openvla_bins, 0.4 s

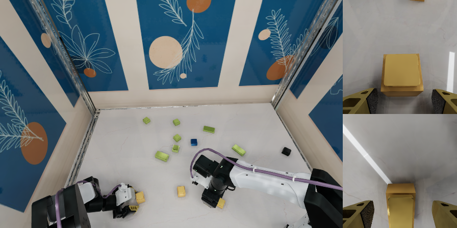R 170 336 735, -1 65 76, 54 -64 55, 56. L -154 366 750, 79 20 58, 31 69 -65, 55. Camera 814, -3 -68 -74

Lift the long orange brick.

133 136 132 124 132 125 154 128 128 128 127 129 129 154
